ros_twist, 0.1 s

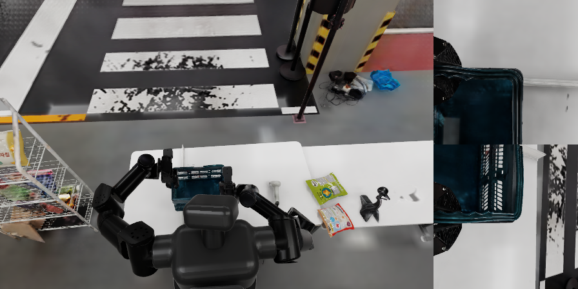R 438 -87 201, 64 0 -77, 1 -100 0, 11. L 441 205 212, 3 0 -100, 1 -100 0, 14. Camera -190 -1 1524, 56 -4 -83, -8 -100 -1

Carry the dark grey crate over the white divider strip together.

right_twist: {linear: {x: -0.004, y: -0.149, z: -0.002}, angular: {x: 0.01, y: 0.00, z: -0.03}}
right_gripper: {position: 0.000}
left_twist: {linear: {x: 0.010, y: -0.152, z: 0.002}, angular: {x: 0.00, y: 0.00, z: 0.00}}
left_gripper: {position: 0.000}
